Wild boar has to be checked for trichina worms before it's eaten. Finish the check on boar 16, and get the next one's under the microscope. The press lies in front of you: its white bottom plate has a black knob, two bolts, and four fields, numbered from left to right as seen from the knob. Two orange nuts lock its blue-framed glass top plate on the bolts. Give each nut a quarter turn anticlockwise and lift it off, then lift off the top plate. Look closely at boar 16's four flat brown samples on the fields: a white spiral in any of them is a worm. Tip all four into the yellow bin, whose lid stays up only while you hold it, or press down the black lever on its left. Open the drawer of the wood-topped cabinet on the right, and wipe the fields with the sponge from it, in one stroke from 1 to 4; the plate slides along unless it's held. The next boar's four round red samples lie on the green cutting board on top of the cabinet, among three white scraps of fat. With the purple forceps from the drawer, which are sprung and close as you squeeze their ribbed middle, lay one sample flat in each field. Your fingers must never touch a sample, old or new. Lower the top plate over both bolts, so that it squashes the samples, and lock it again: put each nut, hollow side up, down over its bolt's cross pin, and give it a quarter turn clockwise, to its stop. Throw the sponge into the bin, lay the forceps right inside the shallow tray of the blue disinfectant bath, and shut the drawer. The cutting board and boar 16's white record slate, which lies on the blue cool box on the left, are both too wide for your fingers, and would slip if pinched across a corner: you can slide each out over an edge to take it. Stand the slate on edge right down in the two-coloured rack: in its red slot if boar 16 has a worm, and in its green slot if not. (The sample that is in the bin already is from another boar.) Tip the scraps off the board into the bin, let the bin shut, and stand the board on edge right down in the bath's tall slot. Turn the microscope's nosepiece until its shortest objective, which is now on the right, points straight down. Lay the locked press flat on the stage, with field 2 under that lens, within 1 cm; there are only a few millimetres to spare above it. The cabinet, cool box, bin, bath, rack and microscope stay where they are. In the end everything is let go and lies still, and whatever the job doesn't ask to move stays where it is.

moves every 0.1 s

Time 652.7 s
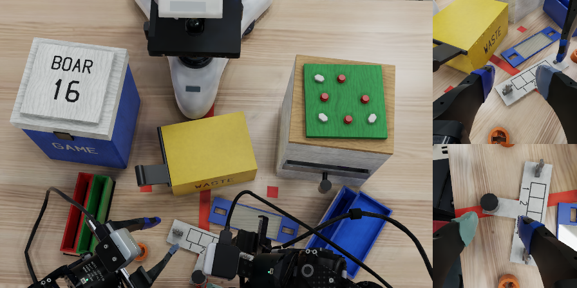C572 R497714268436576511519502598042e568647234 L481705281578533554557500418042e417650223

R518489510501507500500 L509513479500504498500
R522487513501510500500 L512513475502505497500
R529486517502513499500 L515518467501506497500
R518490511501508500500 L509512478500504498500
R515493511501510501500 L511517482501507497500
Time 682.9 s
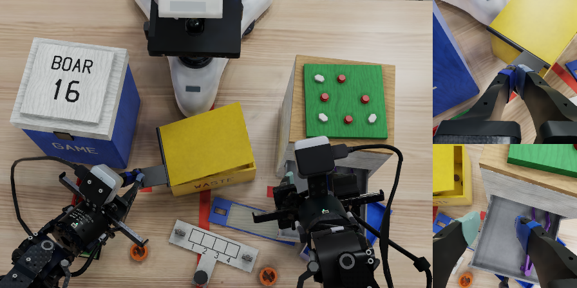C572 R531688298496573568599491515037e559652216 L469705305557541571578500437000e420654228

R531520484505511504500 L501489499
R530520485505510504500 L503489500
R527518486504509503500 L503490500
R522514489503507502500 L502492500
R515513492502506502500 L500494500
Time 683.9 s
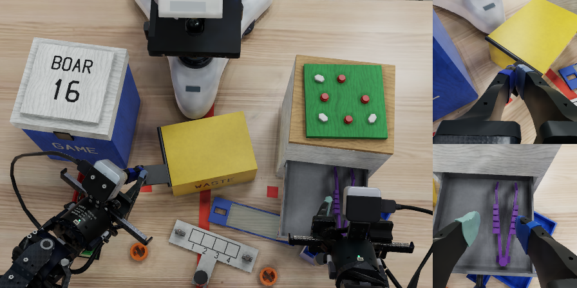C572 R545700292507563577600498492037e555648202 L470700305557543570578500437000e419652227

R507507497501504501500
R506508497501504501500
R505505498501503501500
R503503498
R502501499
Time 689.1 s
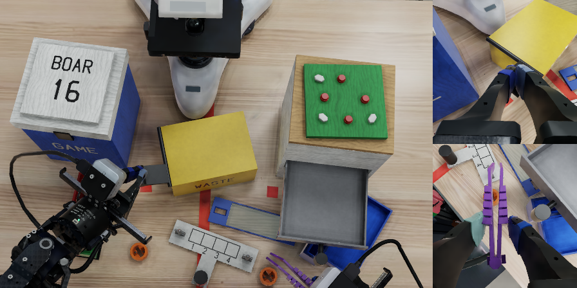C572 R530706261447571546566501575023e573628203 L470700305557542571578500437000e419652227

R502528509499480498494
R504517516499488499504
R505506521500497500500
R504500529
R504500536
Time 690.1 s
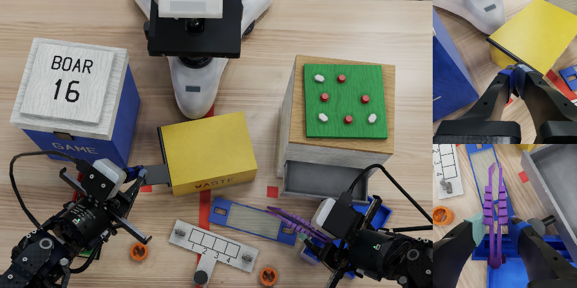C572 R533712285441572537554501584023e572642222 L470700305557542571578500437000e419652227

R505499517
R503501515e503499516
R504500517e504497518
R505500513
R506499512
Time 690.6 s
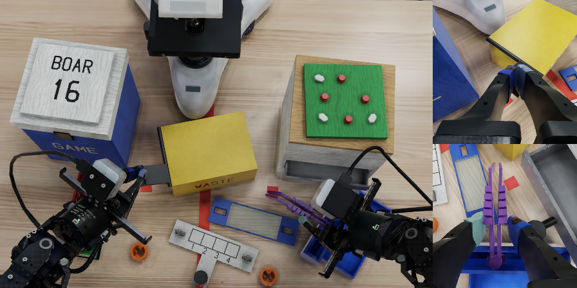C572 R533712291441572536554502584022e573642228 L470700305557542571578500437000e419652227

R505499510
R504499510e503496511
R505500510e504494512
R505499510
R506499508
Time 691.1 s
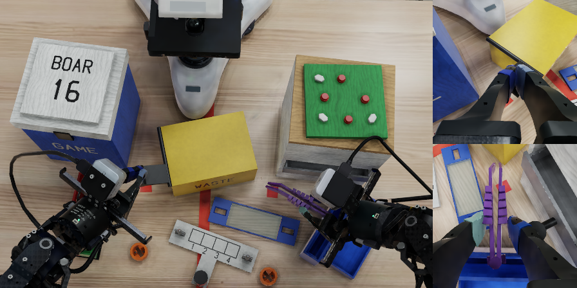C572 R534712294441572536554502584022e573642232 L470700305557542571578500437000e419652227

R505499505
R503499502
R503499501
R503499502
R502499502
R502499501
R502500501
R502500501
R502500501
R502500501
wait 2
R500500494500500500509
R499500488
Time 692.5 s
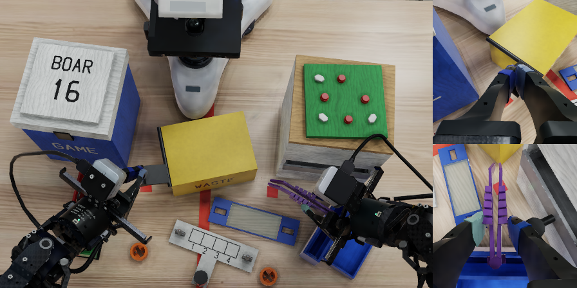C572 R535712294442572537554501584023e574640232 L470700305557542571578500437000e419652227

R498496481
R495490476499499501509
R498471484499501501500e518469492
R504456493499504500500e521457495
R507448498499504499509
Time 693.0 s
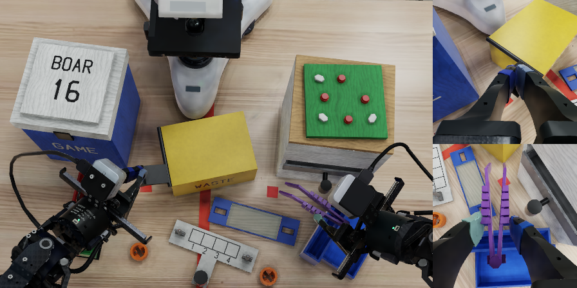C572 R538700289445573541560501580026e580627228 L470700305557542571578500437000e419652227

R504448496499503500500
R505449499499503500500
R507451501498504500500
R510458509498508499500
R513466515498511498500
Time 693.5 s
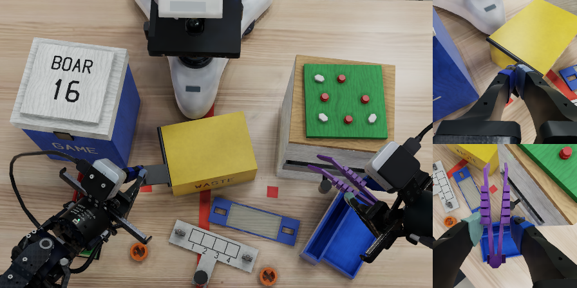C572 R545677292452575545571502570027e584601230 L470700305557542571578500437000e419652227

R515472522499514498500
R518474528499515498500
R512485521499513499500
R506495514500510499500
R502502506499508500500
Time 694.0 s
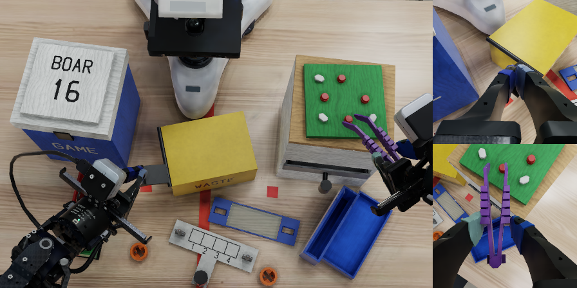C572 R553668301468578554585500552027e583598230 L470700305557542571578500437000e419652227

R499502505499506501500
R498502502499503501500
R495504500
R495507499
R495508498
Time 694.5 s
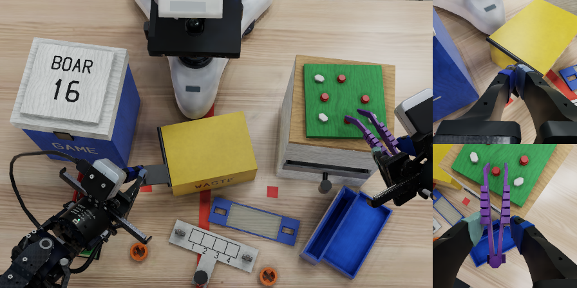C572 R553669303470578555588500548027e584601229 L470700305557542571578500437000e419652227

R496505498
R496503498
R497502498
R497502498
R497503498
R496503498
R497501499
R498500499
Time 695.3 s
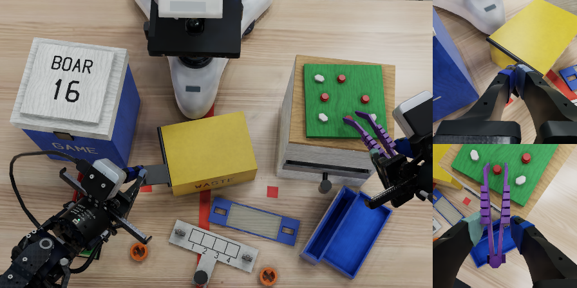C572 R553671303470578555588501548027e584603229 L470700305557542571578500437000e419652227

hold
R499503500
R500506500
R500506501
R501505501
R500504501
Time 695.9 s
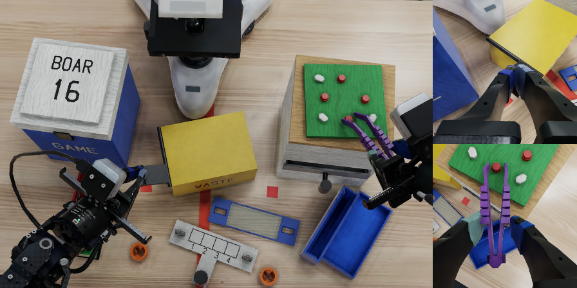C572 R553673303470578555588501548027e584605229 L470700305557542571578500437000e419652227

R500505500
R499503500500500500490
hold
R500501500500500500492
R500501500500500500493
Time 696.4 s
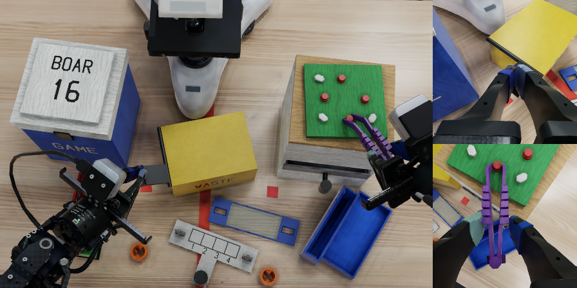C572 R552674303470578555588501548025e584607229 L470700305557542571578500437000e419652227

R499500500500500500493
R500500499
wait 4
R500497500
R500494500
R500488501
R500483501
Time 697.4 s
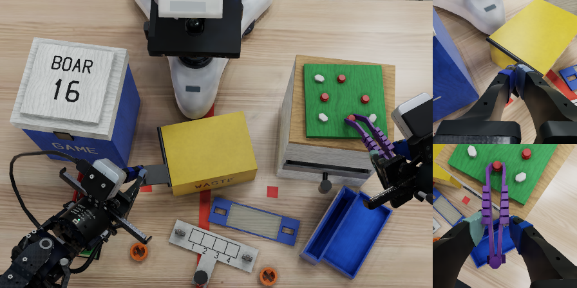C572 R553671303470579554588501547025e584606229 L470700305557542571578500437000e419652227

R485489501501498499490
R470496501500497499490
R460499502500497502490
R460497504502497502490
R460497505502497501490
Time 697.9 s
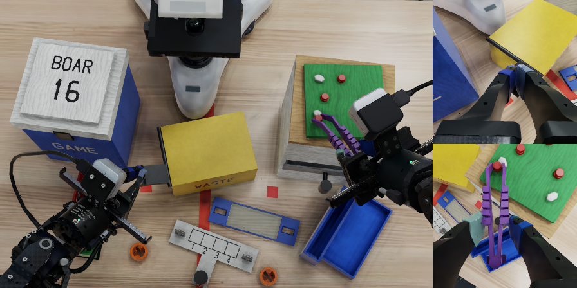C572 R540671303470580551586500551025e582621230 L470700305557542571578500437000e419652227

R461498503501497501490
R460498502501497501490
R460499502500497501490
R460500501500497501490
R464505497500497500490
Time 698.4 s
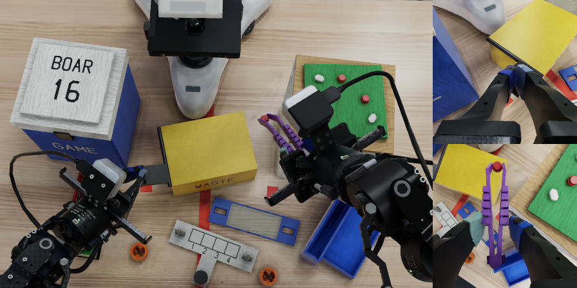C572 R522673304469581549584500554025e575638238 L470700305557542571578500437000e419652227

R465510492500496500490
R468512489499496501490
R476517485
R483523481
R487527476499499500490
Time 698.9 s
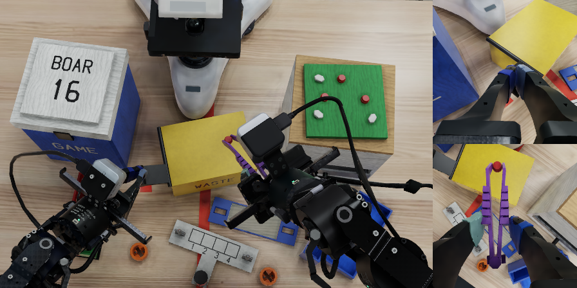C572 R510682298467581548582499557025e570644239 L470700305557542571578500437000e419652227

R488527475
R489526476499498500490
R490527476
R491527476e494508481
R492529475e493508480
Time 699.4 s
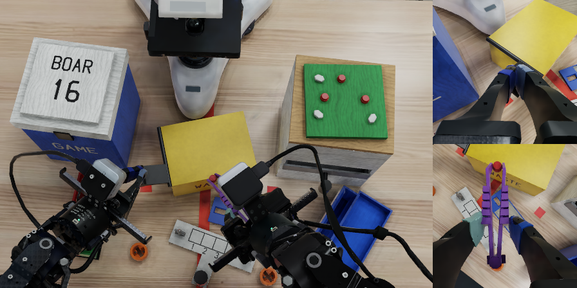C572 R505694287466581548581499559025e568648232 L470700305557542571578500437000e419652227

R492529475498499501490
R492529476
R493528477
R492527477498499499490
R495517485
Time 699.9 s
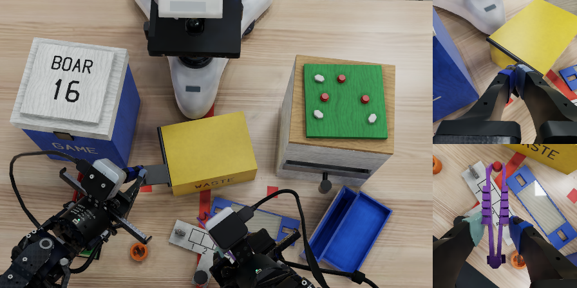C572 R502707276466582545580500561025e565650225 L470700305557542571578500437000e419652227

R496514492499498500490
R497515495500497500490
R498517493499496499490
R497514493499496499490
R497511495499497499490
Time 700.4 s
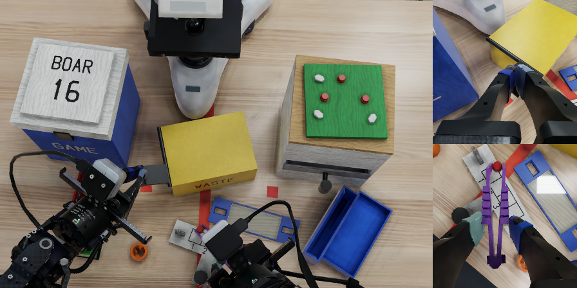C572 R501714273465584542577500564025e563651225 L470700305557542571578500437000e419652227

R497508497
R497504499500498500490
R498504500
R498505500
R498506501
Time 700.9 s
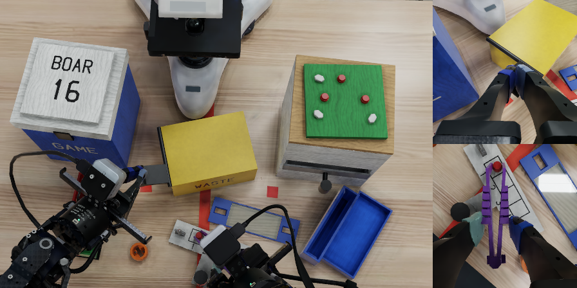C572 R501718271465584541576500565025e562652225 L470700305557542571578500437000e419652227

R498507501
R498504501
R499501501
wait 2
R498500501
R497500500
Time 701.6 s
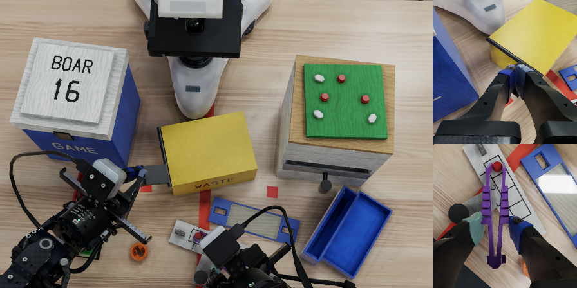C572 R500719272465584541576500565025e562653225 L470700305557542571578500437000e419652227

R497499500
R498499500
hold
hold
R499499501500500500509
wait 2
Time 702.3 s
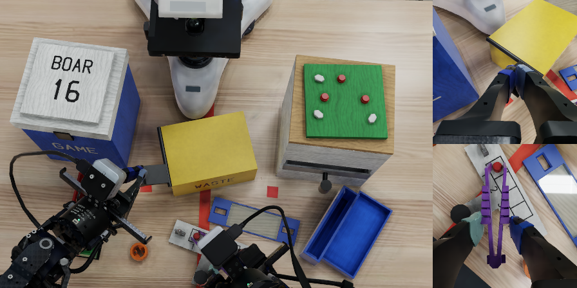C572 R500719271464584541576500565026e561653225 L470700305557542571578500437000e419652227

hold
R500500500500500500509
hold
hold
hold
R500496500
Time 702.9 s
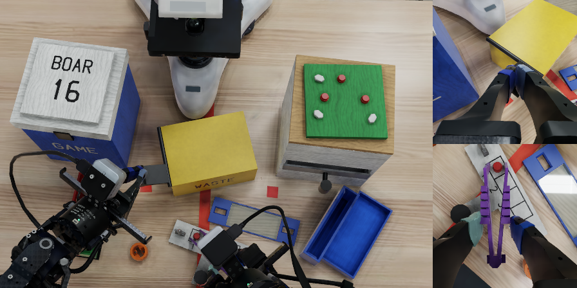C572 R500719271465584541576500565027e561653225 L470700305557542571578500437000e419652227

R501493500
R501488500
R502483500
R507471515501502500500
R511461529502503501500
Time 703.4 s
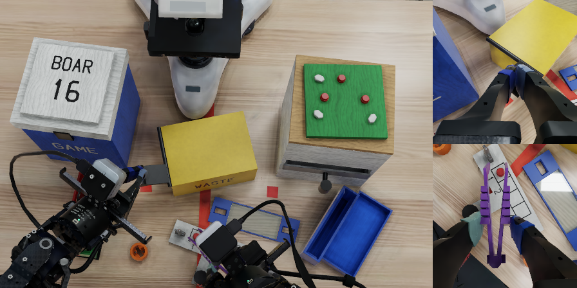C572 R500710273464585540576502565027e564651226 L470700305557542571578500437000e419652227

R513453542504504502500
R514453540503503501500
R513453539503503501500
R514453540504503501500
R514453540504503502500
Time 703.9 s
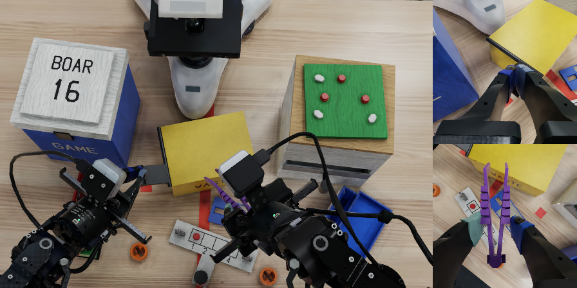C572 R506689291464583543580503560027e568647235 L470700305557542571578500437000e419652227

R515453540504504501500e500496520
R524457538504504501500e504492515
R532461536504504502500
R538474526503503500500
R541485519502504499500
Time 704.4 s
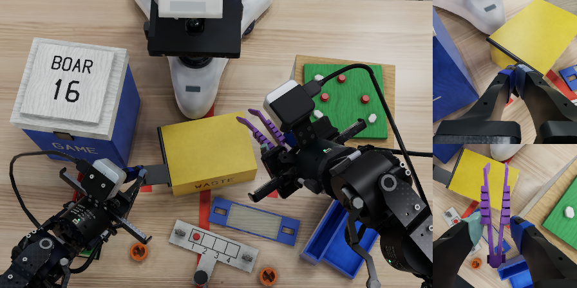C572 R519671305464580548582503557027e572642240 L470700305557542571578500437000e419652227

R539491513501503500500
R526495509
R527496508
R529495507500501500500
R535495509501503499500
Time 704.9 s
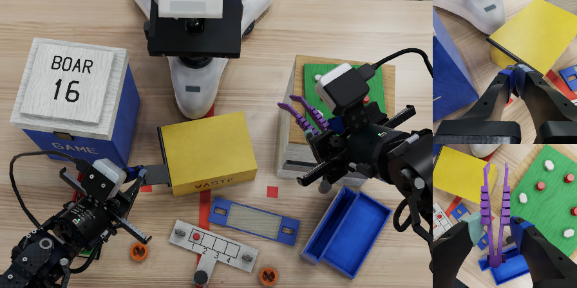C572 R532668309464580549583503555027e577635237 L470700305557542571578500437000e419652227

R527495507
R522500505501504501500
R518501505501505501500
R515504502501505501500
R512502503502504501500
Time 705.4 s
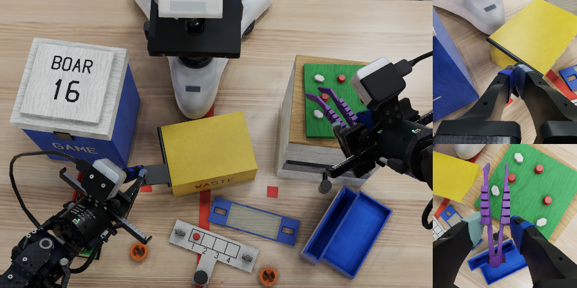C572 R541668311466578553586504550027e579632233 L470700305557542571578500437000e419652227

R511502502501503501500e499502495
R510501502e499503496
R506503502
R502506501
R501506500
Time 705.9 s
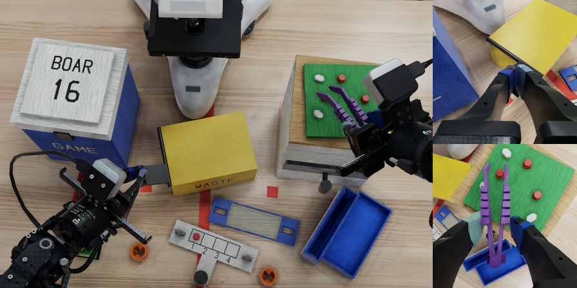C572 R544669312467577554587504548027e579633232 L470700305557542571578500437000e419652227

R501504500
R500503499
hold
hold
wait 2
R501504500
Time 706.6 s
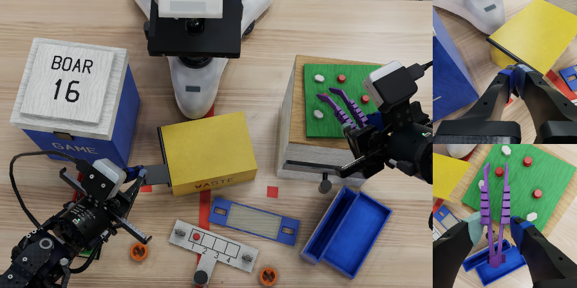C572 R544670312467577554587504548027e578633232 L470700305557542571578500437000e419652227

R501506499
R502507498
R501506499
R501505500
R500505500
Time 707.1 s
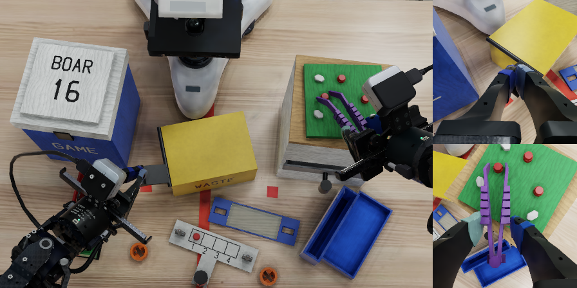C572 R545673311467577554587504548027e578634231 L470700305557542571578500437000e419652227

R500505500
R500504500499500500490
hold
R500501499500500500492
R500501499499500500493
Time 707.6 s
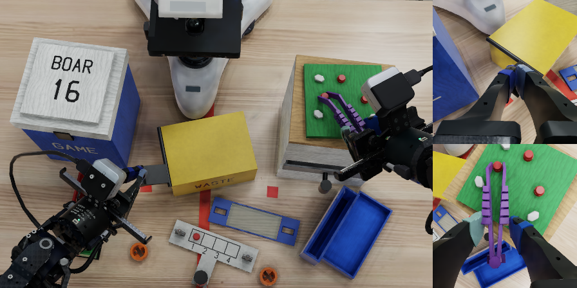C572 R544674312467577555588504548025e578634231 L470700305557542571578500437000e419652227

R501501499499500500493
hold
hold
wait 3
R500497500
R500494500
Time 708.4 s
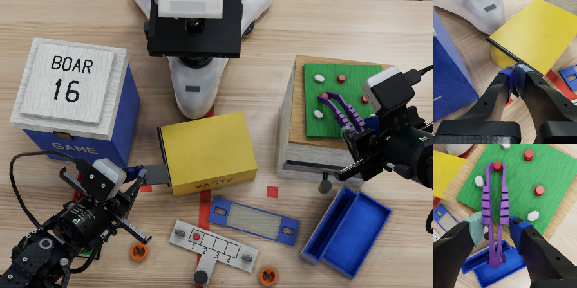C572 R544674312467577554587504548025e578634231 L470700305557542571578500437000e419652227

R499488500
R499483501
R485488499501499500490
R471493497502499499490
R462499492501497499490
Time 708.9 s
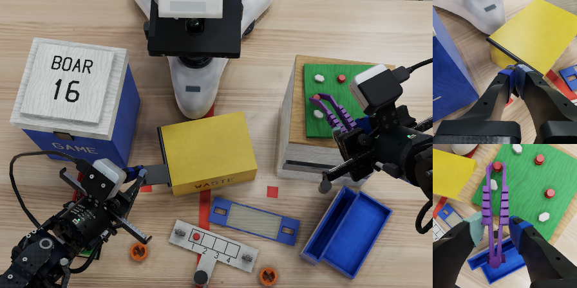C572 R539671310468579552587504548025e577635233 L470700305557542571578500437000e419652227

R458500491500497500490
R459499493501498500490
R459499493501497501490
R461502489500497500490
R463505487
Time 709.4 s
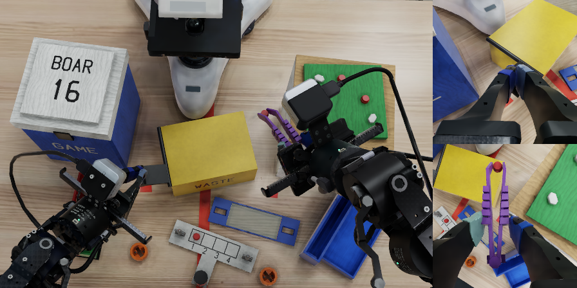C572 R521674305469581549586502551025e571643238 L470700305557542571578500437000e419652227

R463506486500497500490
R472513482
R480518479
R485523475
R487524474
